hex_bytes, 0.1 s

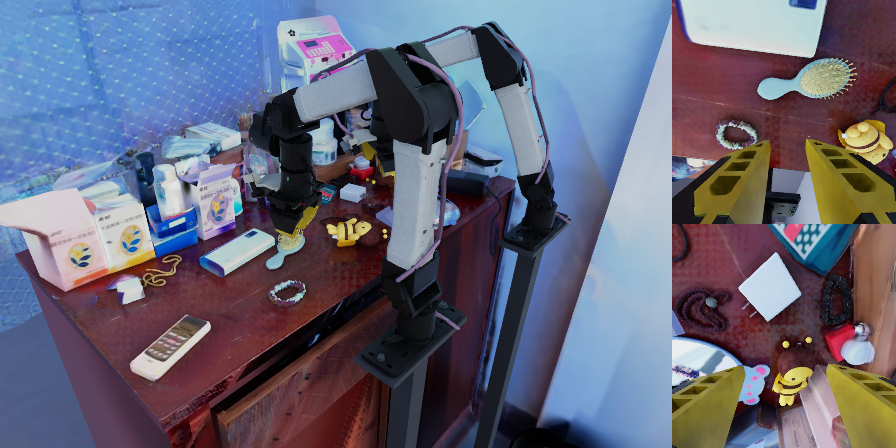R 107 485 1151, -5 99 13, -41 -14 90, 83. L -77 473 806, -5 100 7, 49 -3 87, 35. Camera 564, 0 50 87, 100 0 0

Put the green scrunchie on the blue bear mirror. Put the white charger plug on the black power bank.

8207E980780081E8971F380974882780F7E877BA0C
